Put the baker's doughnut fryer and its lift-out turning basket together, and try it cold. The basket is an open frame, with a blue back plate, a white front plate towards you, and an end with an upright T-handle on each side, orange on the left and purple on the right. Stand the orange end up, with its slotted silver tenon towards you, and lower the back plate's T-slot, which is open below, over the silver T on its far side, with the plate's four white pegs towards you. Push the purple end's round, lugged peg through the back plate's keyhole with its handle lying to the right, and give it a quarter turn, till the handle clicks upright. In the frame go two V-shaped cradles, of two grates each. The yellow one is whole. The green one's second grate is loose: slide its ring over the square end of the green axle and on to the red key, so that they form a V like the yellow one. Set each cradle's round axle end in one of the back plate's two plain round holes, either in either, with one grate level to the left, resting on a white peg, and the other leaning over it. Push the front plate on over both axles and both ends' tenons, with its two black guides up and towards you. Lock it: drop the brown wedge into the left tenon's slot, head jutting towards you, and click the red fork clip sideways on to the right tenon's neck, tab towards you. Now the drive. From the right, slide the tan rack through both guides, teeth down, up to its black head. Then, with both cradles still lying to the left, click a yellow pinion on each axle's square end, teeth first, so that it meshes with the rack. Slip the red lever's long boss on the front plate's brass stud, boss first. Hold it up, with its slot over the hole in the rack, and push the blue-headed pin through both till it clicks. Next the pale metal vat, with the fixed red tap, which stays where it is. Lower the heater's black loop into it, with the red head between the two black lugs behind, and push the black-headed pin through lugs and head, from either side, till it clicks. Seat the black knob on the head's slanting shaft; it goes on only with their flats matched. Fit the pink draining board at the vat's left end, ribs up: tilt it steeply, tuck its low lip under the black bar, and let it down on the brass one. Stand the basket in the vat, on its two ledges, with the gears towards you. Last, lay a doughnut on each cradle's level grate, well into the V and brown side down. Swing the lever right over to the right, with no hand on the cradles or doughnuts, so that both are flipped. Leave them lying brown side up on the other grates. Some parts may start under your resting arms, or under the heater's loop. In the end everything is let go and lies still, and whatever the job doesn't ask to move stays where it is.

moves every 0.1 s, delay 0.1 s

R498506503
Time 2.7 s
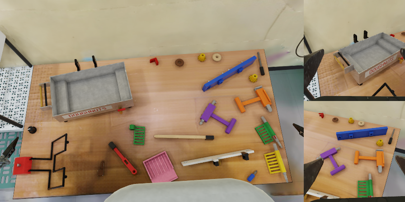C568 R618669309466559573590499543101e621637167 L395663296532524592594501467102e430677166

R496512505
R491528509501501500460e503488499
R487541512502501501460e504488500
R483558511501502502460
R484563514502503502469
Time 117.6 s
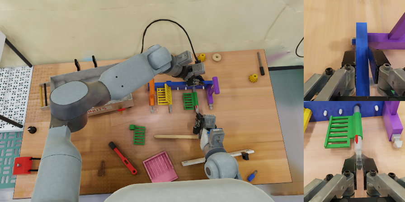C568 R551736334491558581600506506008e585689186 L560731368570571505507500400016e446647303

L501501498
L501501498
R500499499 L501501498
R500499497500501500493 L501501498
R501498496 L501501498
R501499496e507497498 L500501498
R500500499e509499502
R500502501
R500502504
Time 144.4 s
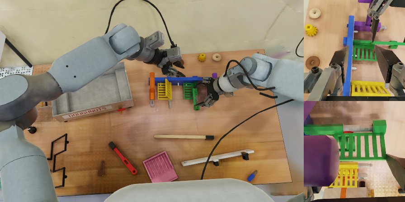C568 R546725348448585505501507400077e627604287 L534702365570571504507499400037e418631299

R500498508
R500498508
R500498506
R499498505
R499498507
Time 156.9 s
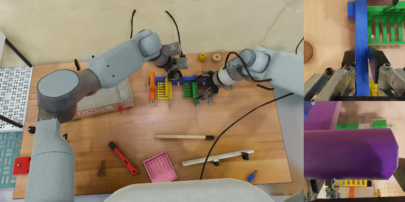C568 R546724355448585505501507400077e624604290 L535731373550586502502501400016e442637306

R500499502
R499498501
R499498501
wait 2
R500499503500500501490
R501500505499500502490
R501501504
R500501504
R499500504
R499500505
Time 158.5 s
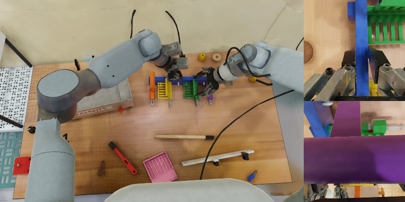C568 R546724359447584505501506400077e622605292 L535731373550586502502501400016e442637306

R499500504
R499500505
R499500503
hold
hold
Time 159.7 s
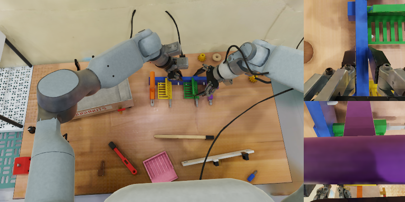C568 R546724360446584505501506400095e621606293 L535731373550586502502501400016e442637306

hold
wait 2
R503494499
R506488498
R511478498
R515472497
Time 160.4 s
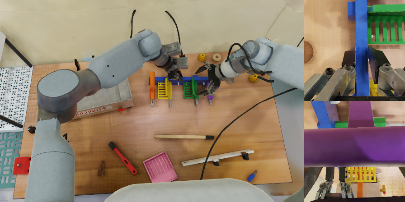C568 R547720360446584505501506400098e623604291 L535731373550586502502501400016e442637306

R513469503501507506500
R509471507502513512500
R507475507501519517460
R504475508501523521460
R505478505500524522460
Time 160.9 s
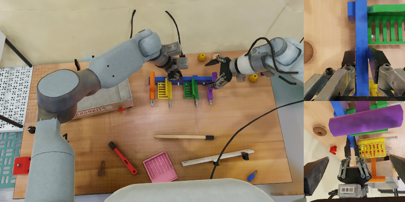C568 R553705364433572520478506403079e634604278 L535731373550586502502501400016e442637306

R505479501499524522460e520510464
R504478499497524521472e517508464
R505479496495524520485
R507480491493525519500
R507480487492525519500
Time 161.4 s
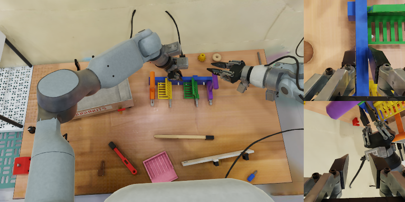C568 R557693367427546551437484424031e644610258 L535731373550586502502501400016e442637306

R506481480489524516500
R506484475486524514500
R505485469483523506500
R505490464479521499500
R501489466482514488500
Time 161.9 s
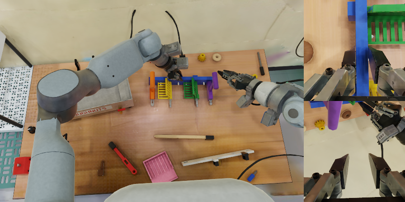C568 R566687357449551570415456470030e650615235 L535731373550586502502501400016e442637306

R499493469484507479500
R498495476486511490500
R497496480489518503500
R500501484492520515500
R498500487496517524500
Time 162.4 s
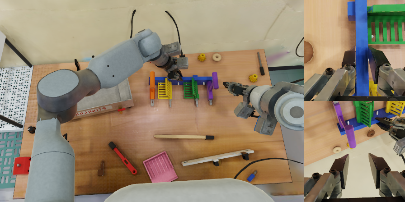C568 R568686344474574562408462507030e650616232 L535731373550587502502501400016e442637306

R504504485494518526500
R504507481491518526500
R503507479489517525500
R505509476487517524500
R506510474486515524500
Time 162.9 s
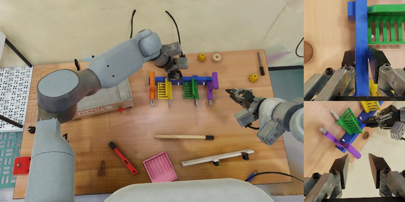C568 R569688335461569560442431542030e648623215 L535731373550587502502501400016e442637306

R506513472484514524500
R507521461480510519500
R508527450476506514500e490507475
R508532447479504507500
R506535448485503502500
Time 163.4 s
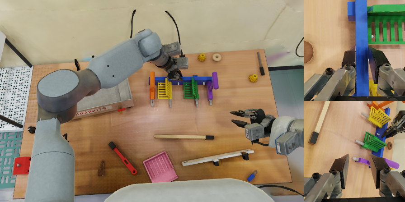C568 R573697315448574543476439575030e644627199 L535731373550587502502501400016e442637306

R500540444484502502500
R497542444483501502500
R497540453485501503500
R497537460486502504500
R498526473490502503500
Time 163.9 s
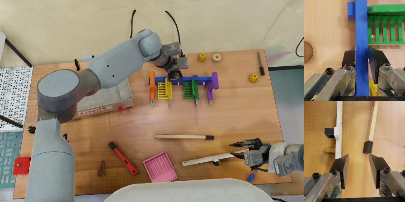C568 R574719288446581522481463591030e641625192 L535731373550586502502501400016e442637306

R498517483494501502500
R499508492
R499503496
hold
hold
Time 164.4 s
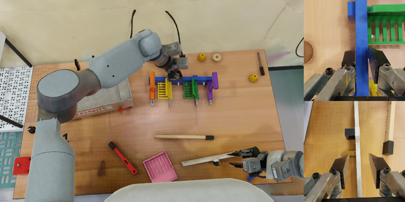C568 R574723284446582519483467593030e642624193 L535731373550586502502501400016e442637306

R496504500
R494508501
R491515503
R488519504
R488518502
R490515502
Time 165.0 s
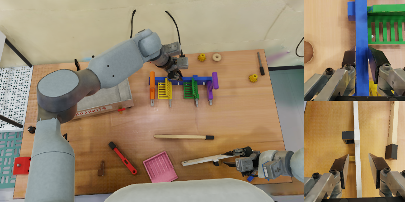C568 R569729285445581519483467593030e644623199 L535731373550586502502501400016e442637306

R493512502
R494510501
R496507501
R498504500
R500502500500500499469
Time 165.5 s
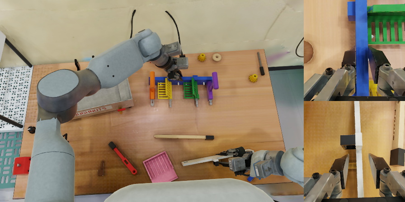C568 R566734286445581519483467593030e647623207 L535731373550586502502501400016e442637306

R500501500500500499469
R499500500500500500481
R498500500500499500493
R499500500500499500493
R499500500500500500493
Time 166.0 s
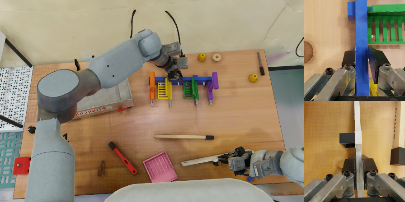C568 R566734286446582518482467593008e647623208 L535731373550586502502501400016e442637306

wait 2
L500500500500500500523
L500500500500500500523
L500500500500500500519
L500500500500500500505
hold
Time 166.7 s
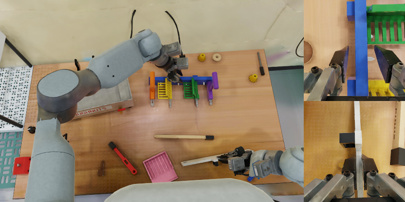C568 R566734286446582519482467593008e647623208 L535731372550587502501501400037e442637306

hold
R500493499 L500500501500500500462
R500487499 L500500501500500500462
R497474504 L500500501500499500474
R496465506500500501493 L500500500500499500485
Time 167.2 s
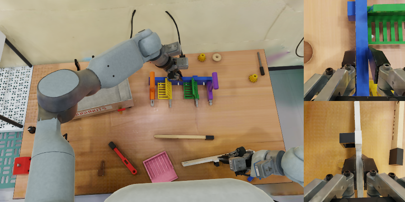C568 R566731286446582518483468593008e647623207 L535731372550587502501501400016e442637306

R485461521498501501493 L500500500500500500484
R476461533496503500493 L500500500500500500484
R466476545495502499493
R462493550492503498493
R467511551490503497493
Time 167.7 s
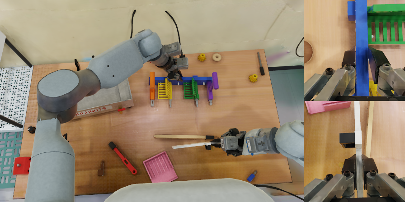C568 R554716299446583514489477597008e648619226 L535731372550587502502501400016e442637306

R470521551491504497493
R475528552491505497493
R475529554491504498493
R481527552494504498493
R486524546496503499493
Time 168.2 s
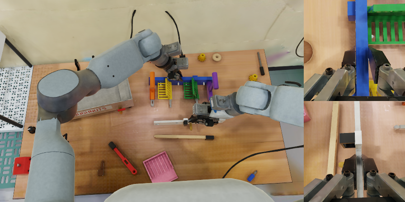C568 R537727324450586503496495600008e634605278 L535731372550587502502501400016e442637306

R491517533497502500493
R495511525
R496506517
R496505512499500500493
R497502507
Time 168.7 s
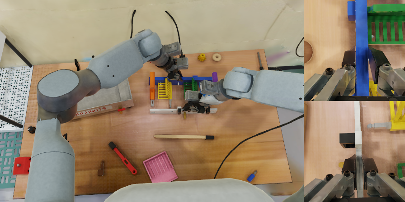C568 R534734336451587500499499600008e624609291 L535731372550587502502501400016e442637306

R499501504
hold
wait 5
R500500501499500499493 L500500501498500500490
R500500502
R500500504
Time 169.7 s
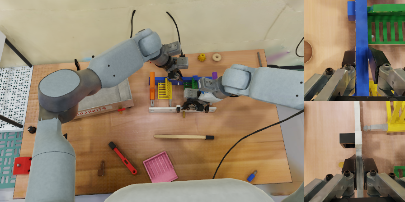C568 R533734338451587499499500600008e622610293 L535731372550587501502500400016e443637306

R500500505
R501500507
R501500507
R500500508
R500500508
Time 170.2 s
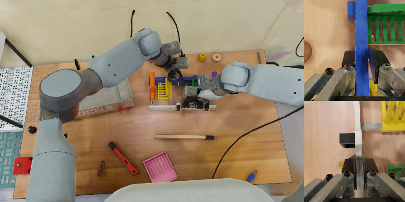C568 R533734340451587499499501600008e621610294 L535731372550587500502499400016e443637306

R500499509
R500499506
R500500506
R499499505
R499499507
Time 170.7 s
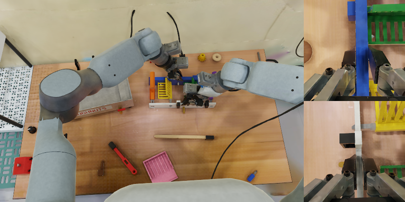C568 R533734343452588499499501600008e619610295 L535731372550587500502499400016e443637306

R500499506501500501493
R499499506
R499499506
R500499507501499500493
R500499506
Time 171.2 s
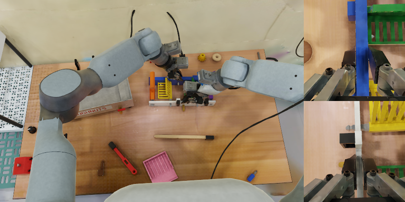C568 R533734345451587499498500600008e619611296 L535731372550587500502499400016e443637306

R500499506
R499499505 Le498505499
R499499505 Le498505498
R499499506
R499499507502500500493
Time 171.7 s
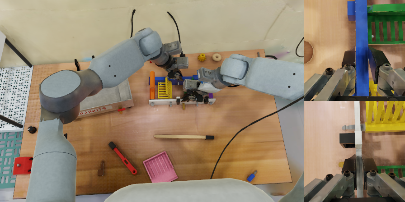C568 R533734347451587499498500600008e618611297 L535731373550587501502500400016e443638306

R499499505
R499499502
hold
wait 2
R500499500
R500500500
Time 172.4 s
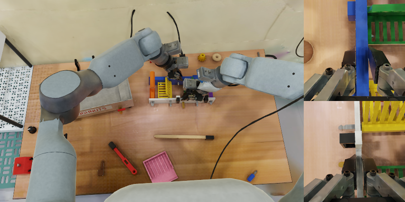C568 R533734349451587500498498600008e617611297 L535731373550587501502500400016e443638306

R500500500500500500514
R500500500500500500514
R500500499500500500511
hold
hold
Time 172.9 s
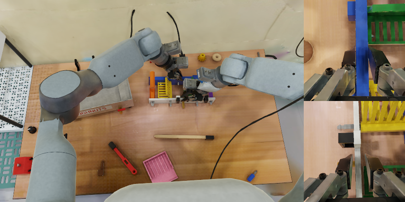C568 R533734349451587501498498600020e617611297 L535731373550587500502499400016e443638306

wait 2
L500500500500500500523
L500500500500500500523
L500500500500500500519
L500499501501500500505
hold
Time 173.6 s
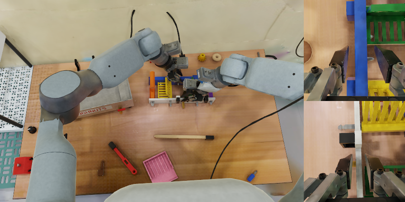C568 R533734349451587501498498600020e618611297 L535731372550587500502499400037e443638306

hold
hold
L500499502
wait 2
R503494500 L496494501
R506488500 L493488501
R512478501 L488477501
